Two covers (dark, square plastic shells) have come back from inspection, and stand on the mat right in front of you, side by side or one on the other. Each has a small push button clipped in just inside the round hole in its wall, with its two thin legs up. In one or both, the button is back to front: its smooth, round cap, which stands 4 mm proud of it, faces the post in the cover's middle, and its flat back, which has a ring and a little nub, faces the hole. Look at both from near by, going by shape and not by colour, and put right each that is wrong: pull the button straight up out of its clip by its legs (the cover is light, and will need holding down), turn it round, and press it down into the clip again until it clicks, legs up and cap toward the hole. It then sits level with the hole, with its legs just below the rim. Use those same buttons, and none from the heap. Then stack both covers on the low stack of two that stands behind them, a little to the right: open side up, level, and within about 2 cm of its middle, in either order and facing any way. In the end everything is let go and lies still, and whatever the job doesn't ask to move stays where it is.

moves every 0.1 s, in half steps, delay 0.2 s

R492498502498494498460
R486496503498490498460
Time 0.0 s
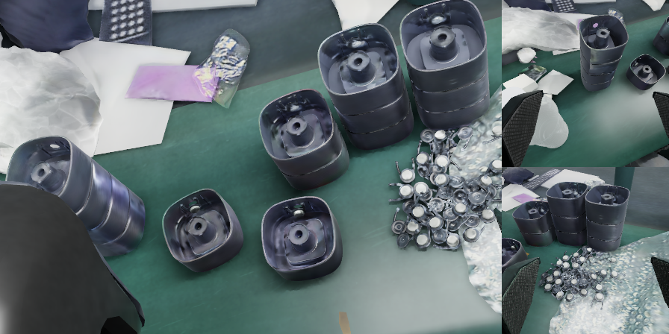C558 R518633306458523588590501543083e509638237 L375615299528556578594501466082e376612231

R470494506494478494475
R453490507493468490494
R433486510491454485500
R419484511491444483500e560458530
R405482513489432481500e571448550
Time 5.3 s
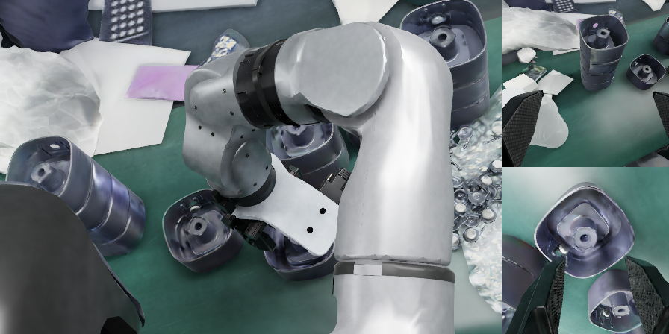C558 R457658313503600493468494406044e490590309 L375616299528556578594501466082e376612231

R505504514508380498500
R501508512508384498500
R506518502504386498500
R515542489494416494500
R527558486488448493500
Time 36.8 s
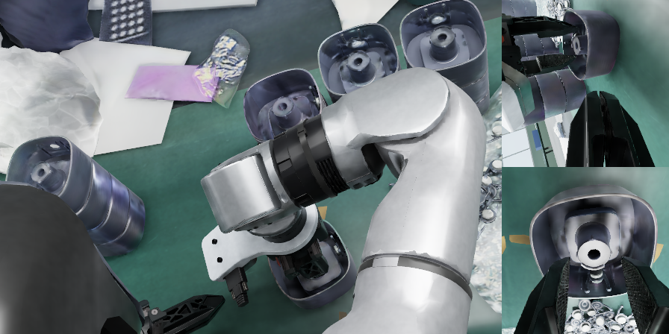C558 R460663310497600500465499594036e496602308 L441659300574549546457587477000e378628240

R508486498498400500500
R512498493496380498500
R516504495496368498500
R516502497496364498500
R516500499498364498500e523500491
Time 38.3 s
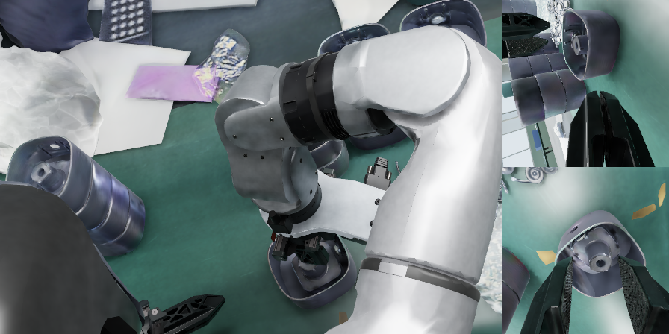C558 R468658308510599494504494400032e498592308 L441659300574549546457587477000e378628240

R509496513509436482500
R510504499499470488500
R510506493494488492500
R510506495496500496500
R508500498
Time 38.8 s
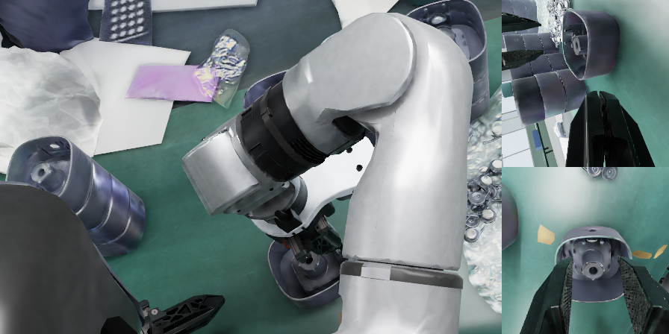C558 R469657310518598504540497409032e493588308 L441659300574549546457587477000e378628240

R506500498
R508500496
R506500498
R504498500
hold
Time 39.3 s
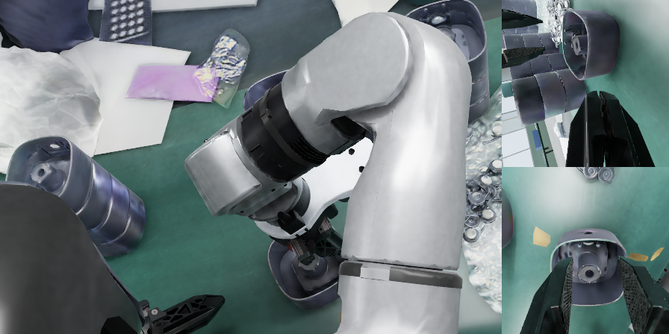C558 R469657310519598505541497409032e493588308 L441659300574549546457587477000e378628240

hold
hold
hold
R500506498 L512500505
R498510498 L521502509
R492522498498498500500 L547502519500504498500
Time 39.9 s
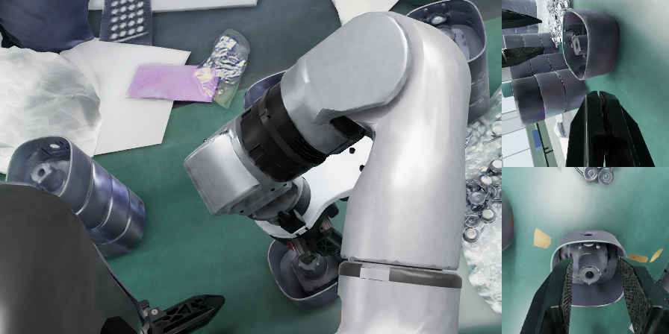C558 R469657310519598505540496409032e492588308 L442659300574549546457587477000e379630241

R488530497498496500500e476504505 L567504524
R488534499e474504504 L575510526
R492536498 L571516522496504504500
R498530500 L557520519496504506500
R500524500 L545522517498504506500
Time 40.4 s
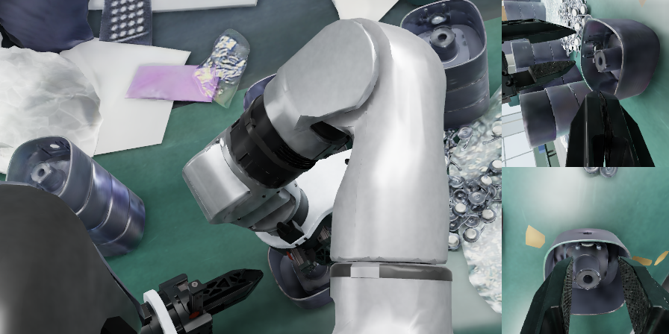C558 R468662309520598504543495410032e489589309 L455658306576546545459589478000e385639248

R502514504e488488497 L527520510
R504510504e484480495 L518514507
R504506502 L510508503
R504506498 L508502502
L504498502
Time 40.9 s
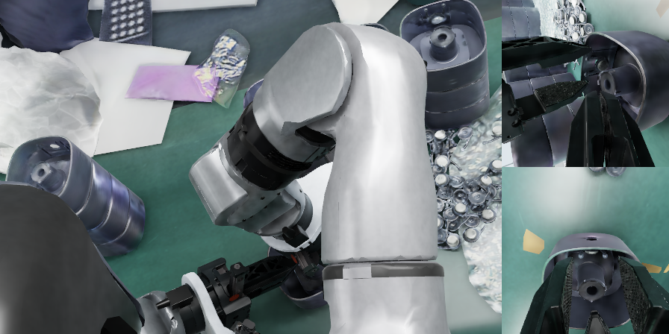C558 R468665310520598504542495410032e486589309 L462662309576549543457587477000e391645253

Re494490498 L504498502
Re494490498 L504498502
L504498502
hold
hold
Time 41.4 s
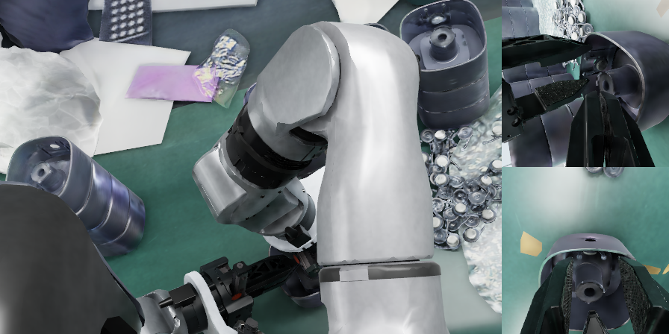C558 R468666310519598504542495409032e486588308 L462662309576549543456587478000e391645253

hold
hold
hold
hold
R500500500500498500468 L502506502
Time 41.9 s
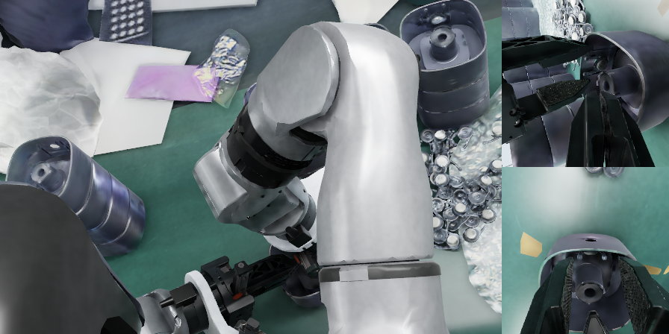C558 R468666310519598504542495409032e486588308 L462662309576549543456587478000e391645253

R500500500500498500468 L502512504
R500500502502498500482 L502518504
R500500500500500500482e486484495 L500522500
R500500500500500500482e482482493 L500516498
L500514498
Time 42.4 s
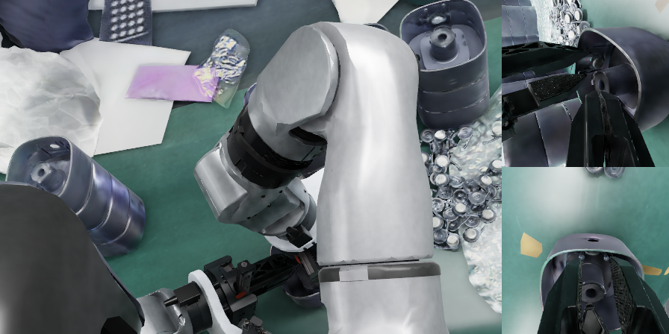C558 R468666310520598504543496410020e485587308 L462664310576548544457588478000e392645254

R500498500 L498512498
R500494502500504500490 L496512496
R500484502500506500490 L494512496
R500474502502508500490e491466487 L494512496
R498462502502506502490e493456482 L494508496
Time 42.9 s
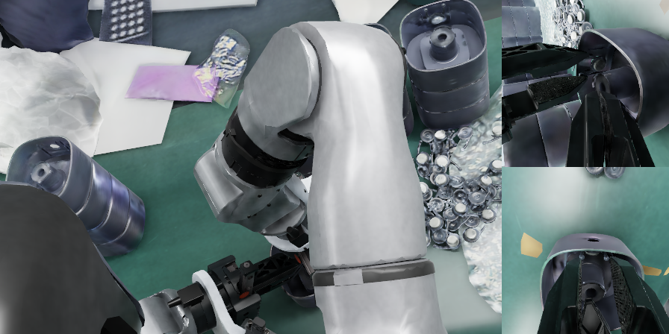C558 R468664310520598503540495409020e484583307 L463664310577546544458589480000e392645254

R500460498500506500490 L496502498
R502466494496526506490 L496490498
R502472496495546510490 L496480498
R498480498499580518490 L494470498
R494486502503604520490 L496460498
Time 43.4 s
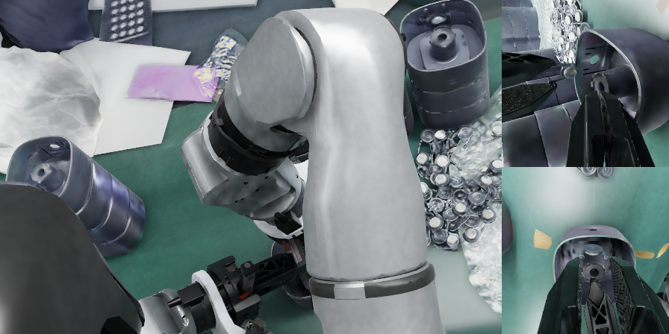C558 R469657310517599499527495404020e486578305 L462664309575550544454587479000e392645253

R494492500503620516490 L483462487498500492500
R494496498501626510490 L467470476498500492500
R496500498502630504490e524508499 L446480465500500492500
R496500502502632502490e528510500 L436478458503502490500
R496498502502634500490 L430482458503502490500
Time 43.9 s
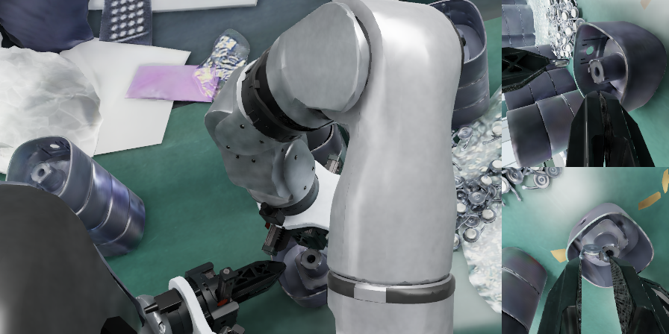C558 R467656309503600495445498417020e493578304 L455661306573552544453585477000e386640249

R496498504502632498490 L434478460505502490500
R502500500500634498490 L453478473505500490500
R504500502502634496490e520512499 L469478486505500490500
R508502502502634494490e514518503 L486480499505498490500
R504498504502632494490 L494486502502498494500
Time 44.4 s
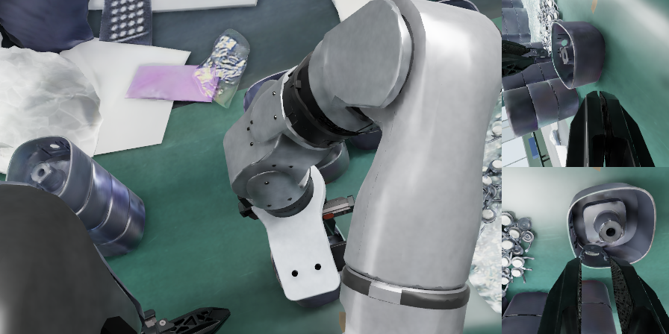C558 R464656309497600495400497500020e497580304 L441661296575551543454586478000e378627239

R506496504502630492490 L500488504500498494500
R508498502500630492490 L502490502
R512506501500608492490 L502490502
R514510501501586490490e493542516 L502490502
R514516503500550492490e499540512 L502492502
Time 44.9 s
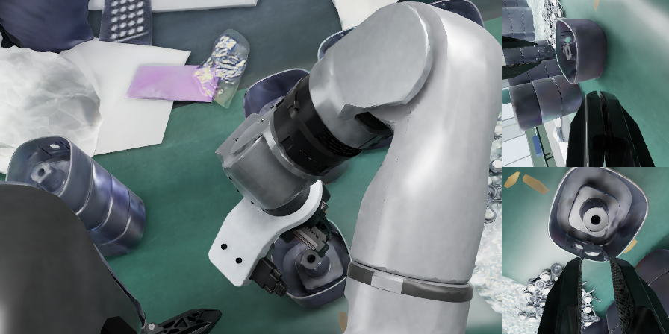C558 R463657311495600498441499581020e498585306 L440660296575550544455587478000e377626238

R512518507502524494490 L502494500
R510512509504506496490
R510510505
R508504502
R508502502500502494490
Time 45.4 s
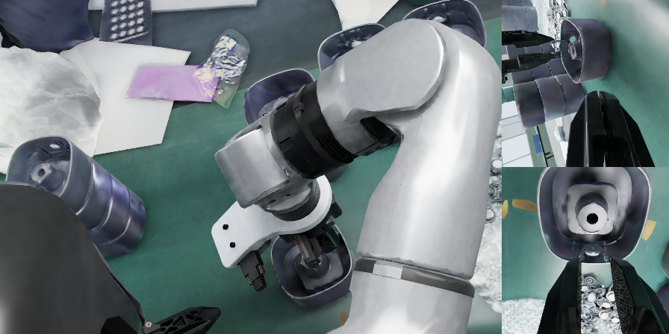C558 R465661311497600499461500592020e498592308 L440659297576548544457587478000e377625239

R508500502502500494490
R508500502
R508500500
R508500498
R506500500
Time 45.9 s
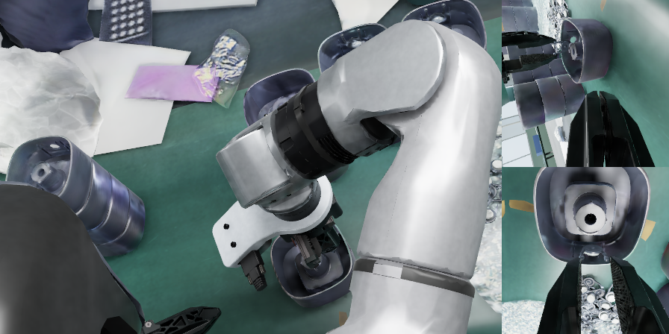C558 R465661312497600499461500592020e498592308 L440659296576548544457587478000e377625239

hold
hold
hold
hold
R504500496500506500490
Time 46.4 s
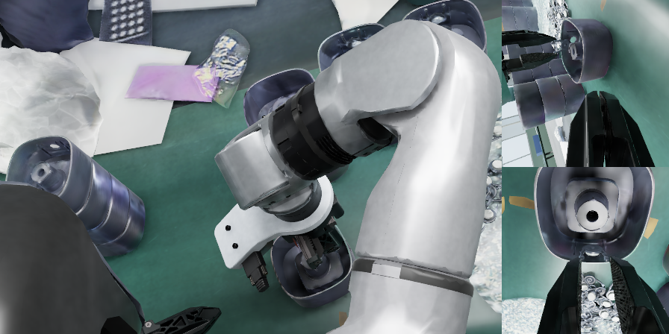C558 R465661312498600500461500592020e498592308 L440659296576548544457587478000e377625239

R508500494500510500490
R506504494498510502490
R504508496
R502512498
R502512500
R502516498
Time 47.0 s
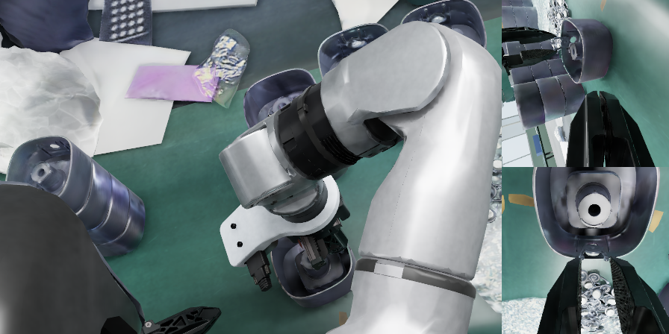C558 R467662311499600500465500594020e498593308 L440659296576548544457587478000e377625239

R502516500
R502512502
R502512500
R502514500
R500512500
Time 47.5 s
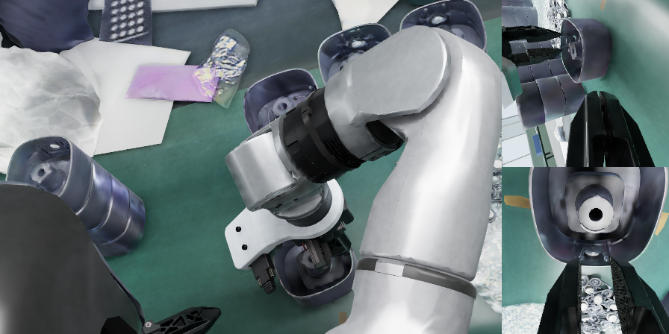C558 R467665311499600500465500594020e498594308 L440659296576548544457587478000e377625239

R500512498
R500514498
R500514498
R500514498
R500512498
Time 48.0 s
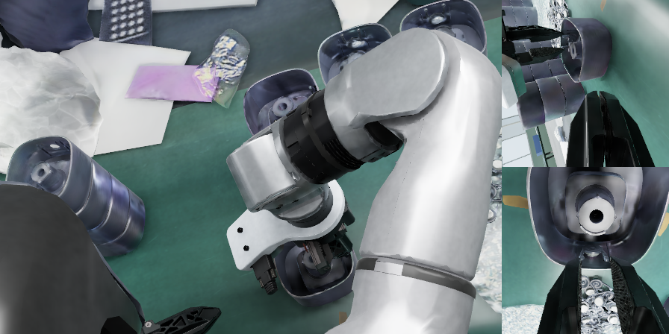C558 R467665311499600500465500594020e498595308 L440659296576548544457587478000e377625239

R500512496
R500512496
R500512496
R500510496
R500510496
R500510496500500500514
R500510496500500500508
R502510496
R502504496
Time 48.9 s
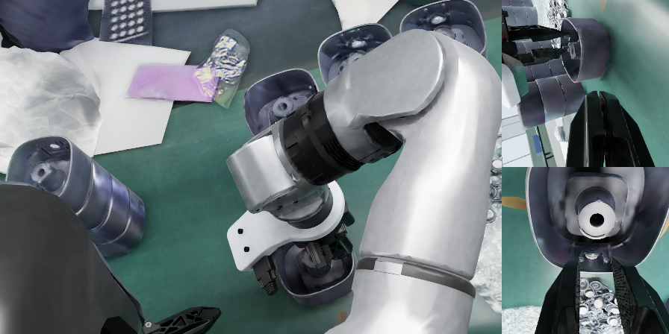C558 R467666312499600501465499594028e498596308 L440659296576548544457587478000e377625239

hold
hold
R498500500
R496498500498500502500
R486494497498500504511
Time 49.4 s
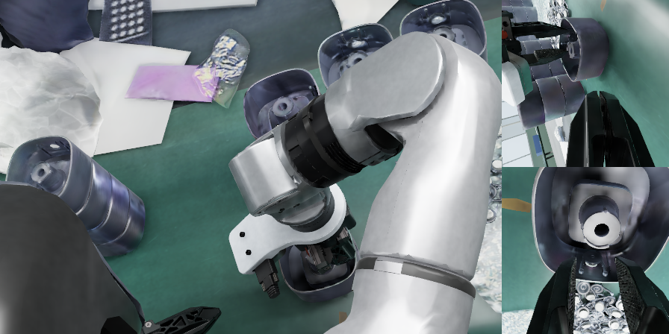C558 R467667311499600500465500594028e498596308 L440659296576548544457587478000e377625239

R480492497498500506511
R472494496500500506506
R470498494
R474504494
R480508497
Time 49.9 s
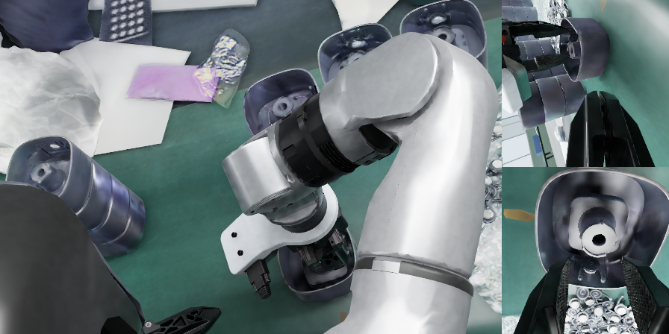C558 R463667310496600499465500594037e496597309 L440659296576548544457587478000e377625239

R486508499
R490506499
R492502500
R494500500
R496498500500500502463
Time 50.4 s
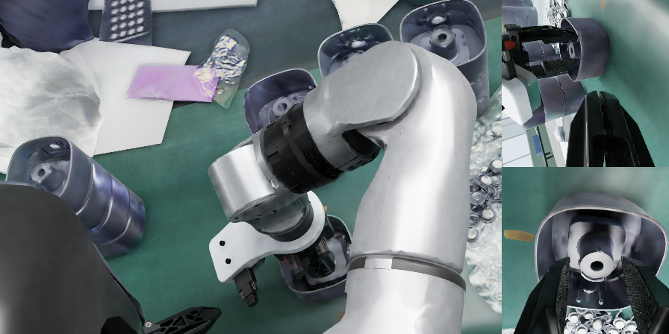C558 R461668310496600499465500594037e494599310 L440659296576548544457587478000e377625239

R496498500500498502463
R496498500500498500478
R498498500500500500478
R498498500500500500478
R498490502
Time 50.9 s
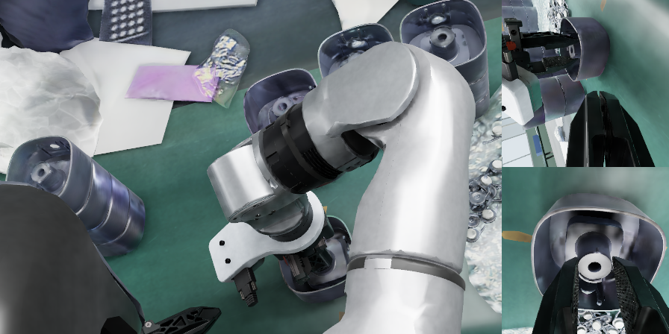C558 R461668310497600499465499594024e494599310 L440659296576548544457587478000e377625239

R498484502
R498458502
R500436502
R500404504
R500388502
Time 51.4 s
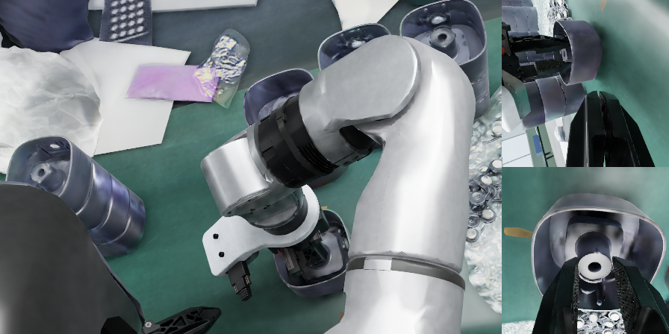C558 R460660311496600501466498594024e494592308 L440659296576548544457587478000e377625239

R500380506
R500380508
R500402532e510454473
R499424558500502500490e503474484
R501458588502506500490
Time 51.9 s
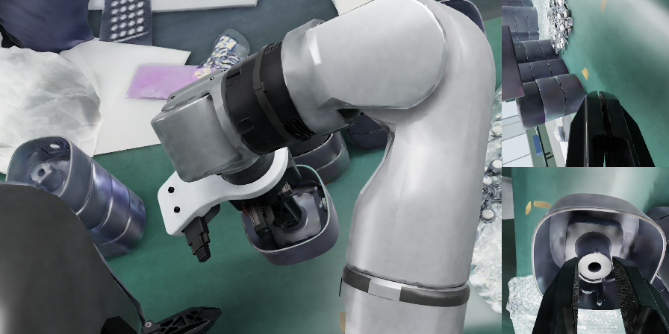C558 R460635314496600498465501594024e495578303 L440659296576548544457587478000e377625239

R500474610504506500490
R501492618504506500490
R505500620504506498490
R506504601504506498490
R507504583506506498490
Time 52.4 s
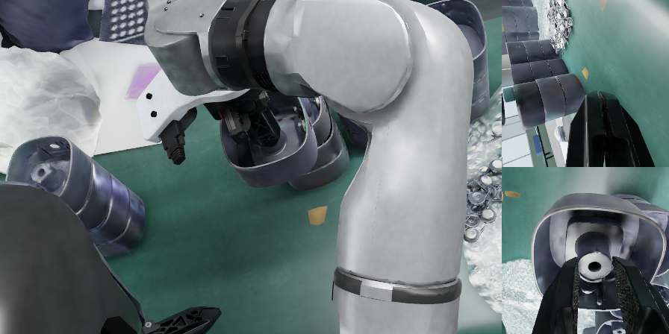C558 R458632333495600497468502595024e492579304 L440659296576548544457587478000e377625239

R509504551506506500490
R508504531506504500490
R509500515
R507498510
R506496508
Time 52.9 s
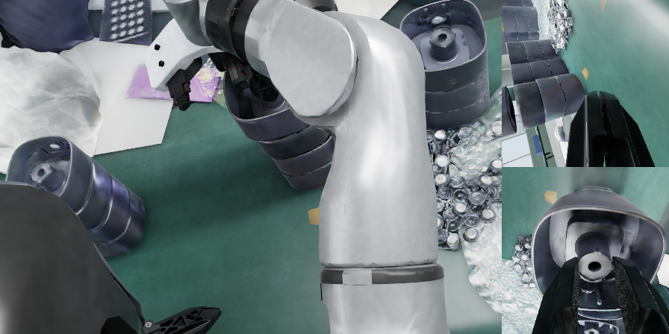C558 R459634343495600498469500595024e487584307 L440659296576548544457587478000e377625239

R506496506
R506496506
R504498504
R504498504
R502496502
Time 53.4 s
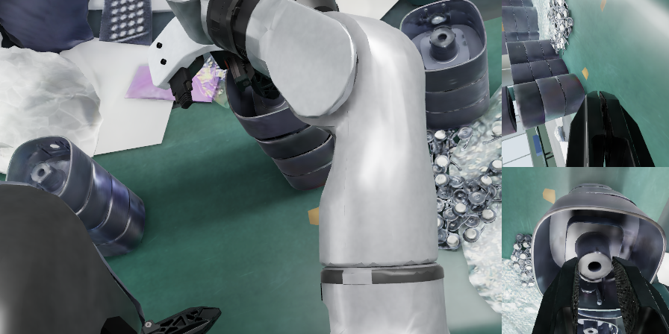C558 R459634344495600499470500595024e487584307 L440659296576548544457587478000e377625239

R500496502
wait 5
R500506500
R500510500
R500514500
R500514496
R500516496
R500516496
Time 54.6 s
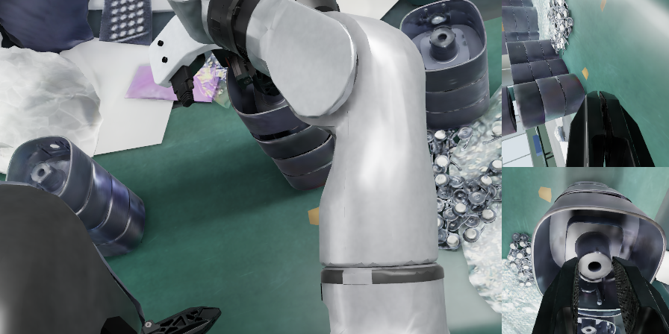C558 R459634344495600500470499595024e487585307 L440659296576548544457587478000e377625239

R500514496
R500516496e492498500
R500518496e492498500
R498516494
R498512496
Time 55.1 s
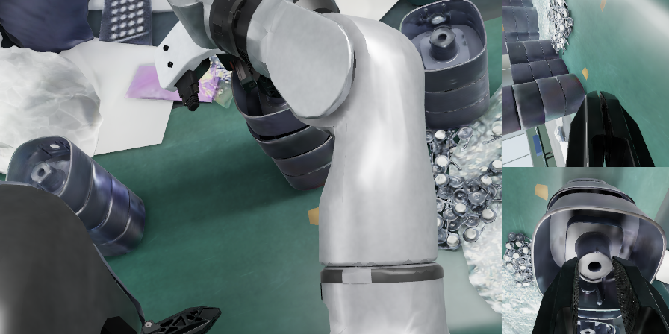C558 R460636345497600500470499595024e486585308 L440659296576548544457587478000e377625239

R500500500500500500490
hold
hold
hold
hold
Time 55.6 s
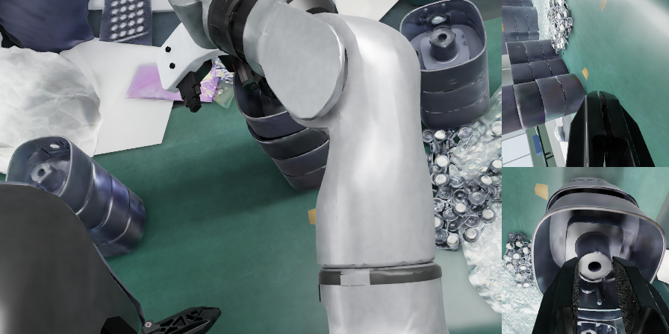C558 R460636345497600501470498595024e486584307 L440659296576548544457587478000e377625239

R498502498498500500520
R498502498500500500520
R500502498500500500515
hold
hold
hold
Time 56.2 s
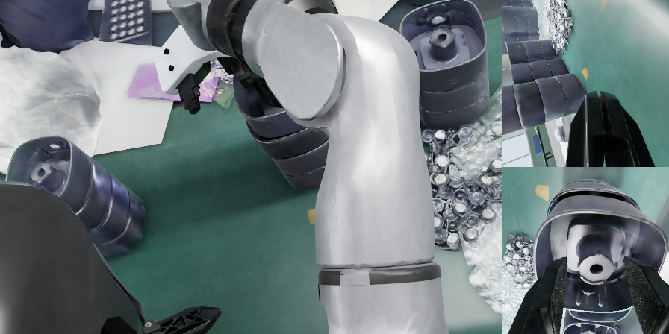C558 R460637344497600501470498595041e486584307 L440659296576548544457587478000e377625239

hold
R500492500498500500500 L500502500500500500540
R500484500 L500502500500500500540
R504468500498500502500 L500500500500500500530
R508456496 L500500500500500500511
R533454484
R554460471
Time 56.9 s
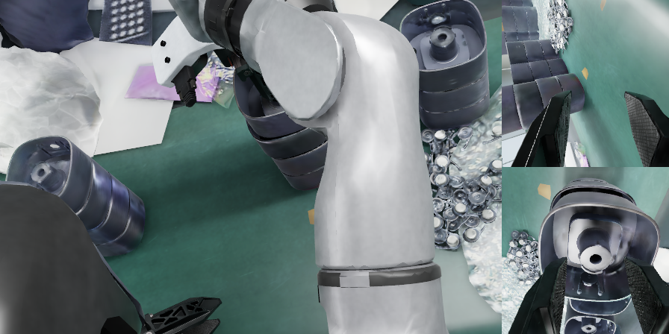C558 R460632344496600500470499595041e489582306 L440659296576548544457587478040e377625239

R581478449
R596492435
R598502432496496498500
R588508437496494496500
R563508456496494496500
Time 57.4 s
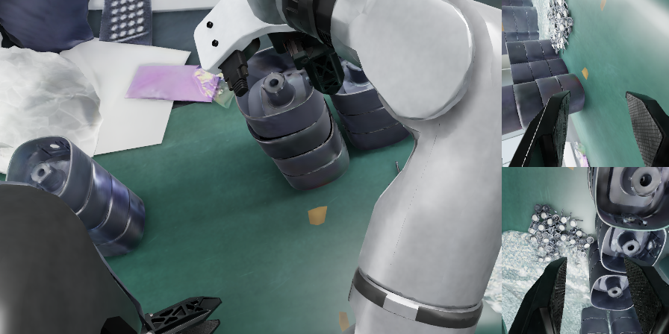C558 R479624334493600500473498596041e504576298 L440659296576548544457587478041e377625239

R542506468496494496500
R519504485498494496500
R506504494500496496500e498492494
R502504498e494492500
R500506498
